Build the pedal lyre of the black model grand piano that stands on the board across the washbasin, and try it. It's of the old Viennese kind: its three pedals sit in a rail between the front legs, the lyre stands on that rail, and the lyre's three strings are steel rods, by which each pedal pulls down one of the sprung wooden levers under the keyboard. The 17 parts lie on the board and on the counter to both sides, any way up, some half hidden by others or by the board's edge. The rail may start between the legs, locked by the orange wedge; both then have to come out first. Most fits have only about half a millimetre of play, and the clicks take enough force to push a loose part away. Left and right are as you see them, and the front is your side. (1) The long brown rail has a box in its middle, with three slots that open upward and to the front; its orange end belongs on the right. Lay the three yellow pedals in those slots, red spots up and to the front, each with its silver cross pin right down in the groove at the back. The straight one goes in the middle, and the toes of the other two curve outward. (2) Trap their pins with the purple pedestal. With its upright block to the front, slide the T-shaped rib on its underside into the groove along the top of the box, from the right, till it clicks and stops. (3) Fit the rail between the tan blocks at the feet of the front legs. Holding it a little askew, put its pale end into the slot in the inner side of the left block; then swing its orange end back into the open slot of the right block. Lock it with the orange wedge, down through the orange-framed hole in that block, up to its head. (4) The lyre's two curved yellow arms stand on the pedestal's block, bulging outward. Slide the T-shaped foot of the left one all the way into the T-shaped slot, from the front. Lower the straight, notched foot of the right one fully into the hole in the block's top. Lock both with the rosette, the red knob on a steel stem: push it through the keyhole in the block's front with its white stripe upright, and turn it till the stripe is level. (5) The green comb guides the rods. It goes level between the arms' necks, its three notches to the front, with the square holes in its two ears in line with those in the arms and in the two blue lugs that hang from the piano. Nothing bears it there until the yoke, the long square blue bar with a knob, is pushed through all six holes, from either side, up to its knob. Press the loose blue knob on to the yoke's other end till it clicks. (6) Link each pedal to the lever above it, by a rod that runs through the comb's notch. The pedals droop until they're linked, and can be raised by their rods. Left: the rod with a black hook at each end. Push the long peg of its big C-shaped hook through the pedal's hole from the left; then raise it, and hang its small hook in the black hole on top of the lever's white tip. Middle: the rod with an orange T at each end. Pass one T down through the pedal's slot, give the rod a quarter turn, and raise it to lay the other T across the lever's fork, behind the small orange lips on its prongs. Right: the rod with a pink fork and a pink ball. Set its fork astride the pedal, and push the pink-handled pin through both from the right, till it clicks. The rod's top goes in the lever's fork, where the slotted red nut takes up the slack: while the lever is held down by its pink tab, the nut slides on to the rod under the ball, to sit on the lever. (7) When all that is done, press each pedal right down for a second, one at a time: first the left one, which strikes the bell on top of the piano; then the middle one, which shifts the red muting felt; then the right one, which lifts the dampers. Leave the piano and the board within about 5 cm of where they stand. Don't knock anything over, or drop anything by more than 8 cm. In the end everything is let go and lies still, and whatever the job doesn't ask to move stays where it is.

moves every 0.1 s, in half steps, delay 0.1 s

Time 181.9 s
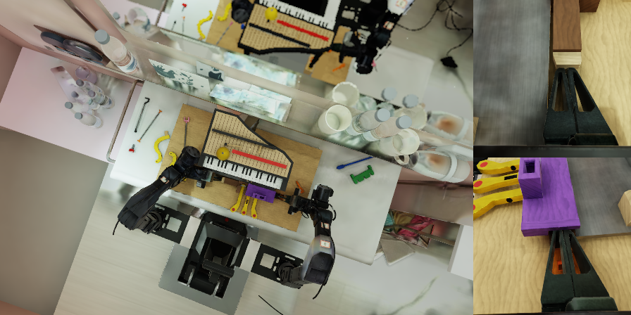C588 R538801225411536528531503595000 L482807241582552476473497404000

L511498493
L509498495
L509498495
R492496501 L509498495
R488494499 L509498495
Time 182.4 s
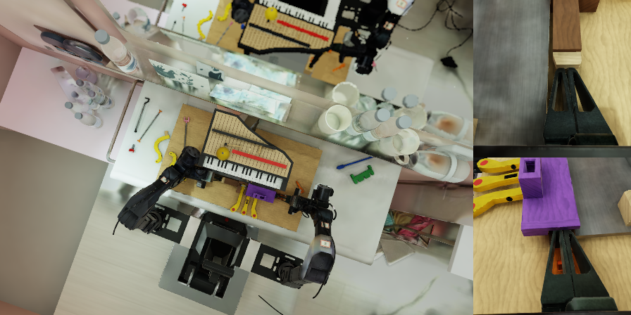C588 R538801225411536528531504595000 L482807241582552476473497404000

R482494502 L509498495
R474492503506496501500 L509498495
R468492504508494501500 L509498495
R461490507508492501500 L509498493
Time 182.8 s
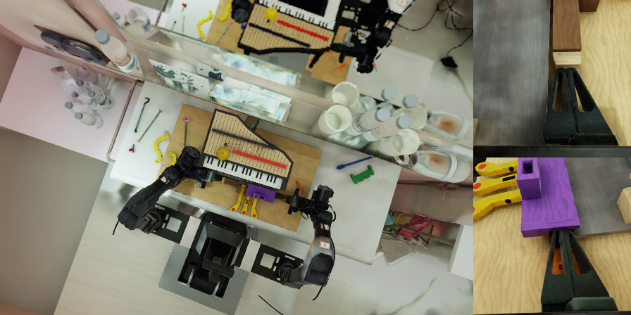C588 R538801225412536530534506594000 L482807241582552476473497404000

R500500500500500500500 L509498493
R500500500500500500500 L511498493
L513498492
R496498500 L511498493
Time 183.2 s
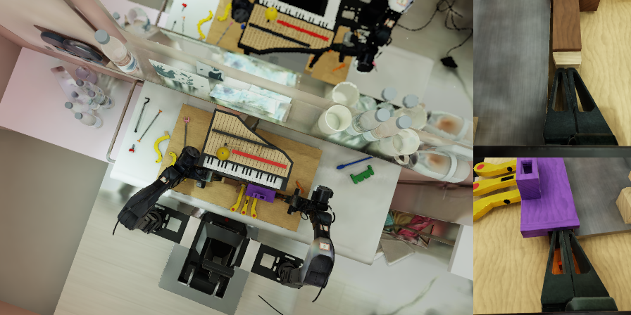C588 R538801226412537530535506593000 L482807241582552476473497404000

R496498502 L511498493
R496498500 L511498493
L511498493
R502498498504494500500 L509498493
R507494495508490501500 L511498493
R511492493504490504500 L509498495
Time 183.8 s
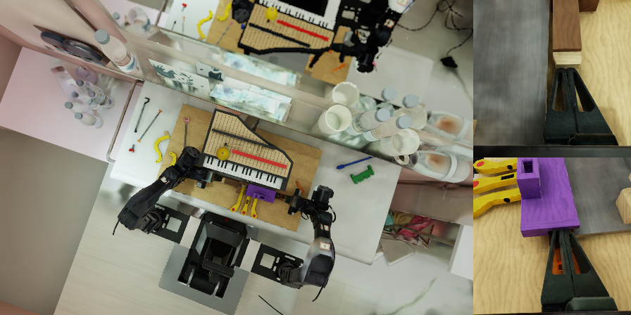C588 R539801225412537529533503594000 L482807241582552475473497404000

R511492493503492506500 L506498499
R510492497500494504500
R508496501
R504498504
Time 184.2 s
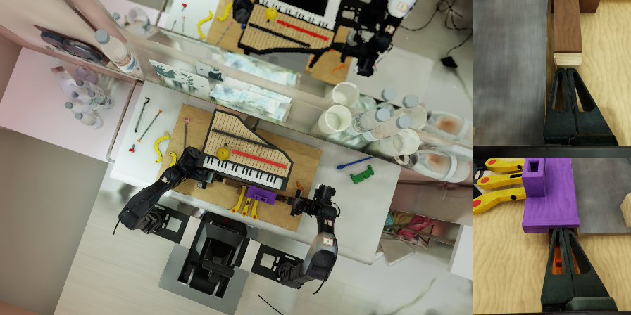C588 R540800224409535524526501597000 L483806241582551475472498404000

hold
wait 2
R502500496
R501502492500504502500
R495502493
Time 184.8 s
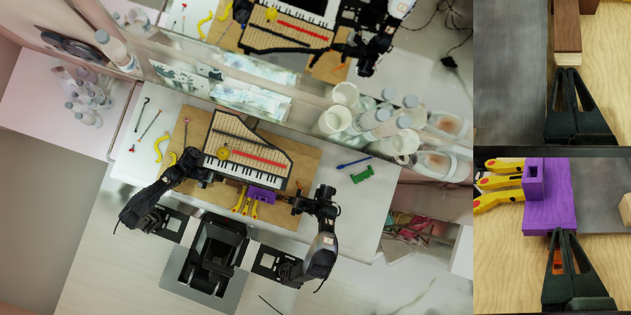C588 R540800224409533525527502596000 L483806241582551474471498404000

R489498493
R484496498
R478496501
R474498501
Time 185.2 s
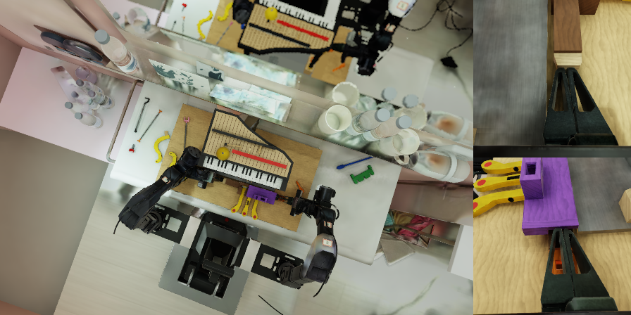C588 R539801224410534527529502596000 L483806241582551474471498404000

R476496501
R476496501
R476494501
R476496501
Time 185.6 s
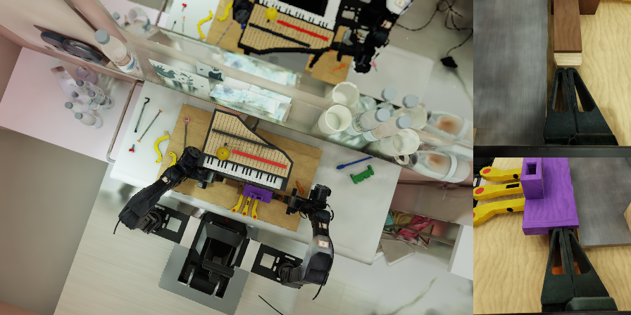C588 R535801225410533527529502596000 L483806241582551474471498404000

R476496501
R476496501
R476494501
R484494498
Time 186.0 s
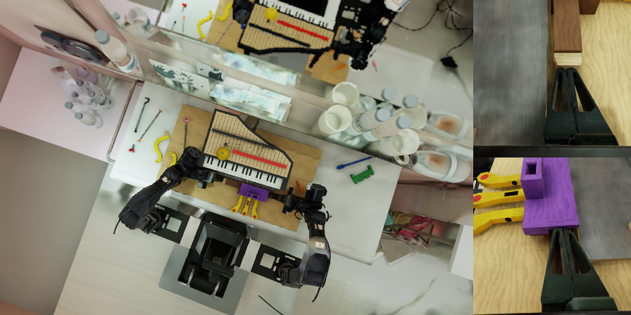C588 R532801226410534527529502596000 L483806241582551474471498404000

R486496498
R484496500
R484496502
R478496501
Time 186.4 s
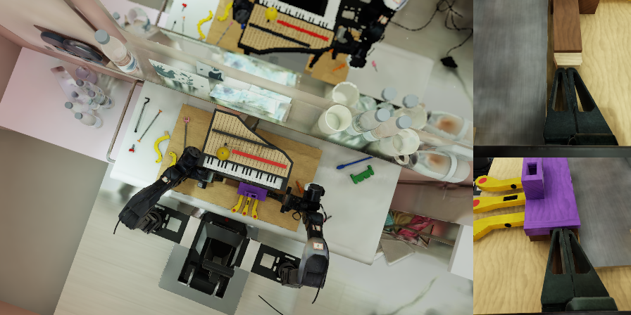C588 R530801227410534528530502595000 L483806241582551474472497404000

R474496499
R475496497502494500500 L502498498
R477494495504492500500 L504498496
R479496492502492502500 L505498493
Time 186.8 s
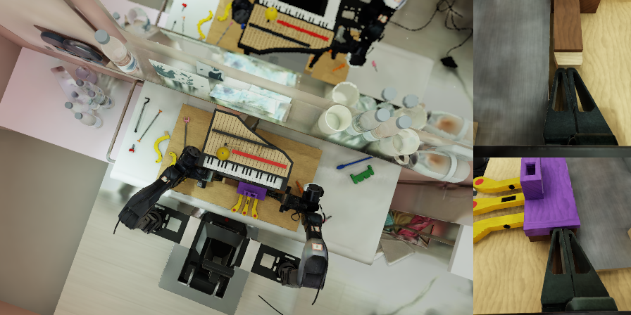C588 R530801227411535529532502595000 L483807241582551475473497404000

R479496492500494502500 L505498493
R479496492500494502500 L505498493
R479496494502492502500 L505498495
R479494494504492502500 L505498495
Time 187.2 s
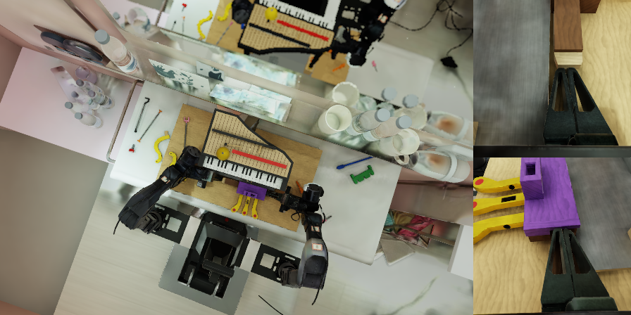C588 R530801228411535529532502595000 L482807241582551475473497404000

R479496492502492502500 L505498495
R496496496502498500500 L496494500500500498500
R514496498502502500500 L487492506
R526488495 L479480509
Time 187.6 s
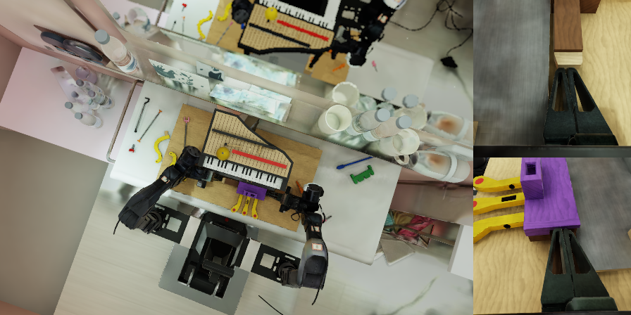C588 R530801227411535529531501595000 L482806241582551474472497404000

R534480494 L473468513
R530472497500502502536 L462462519504496504533
R524470495502502502536 L448464524507496505533
R504480498503500506525 L437482526505496509523
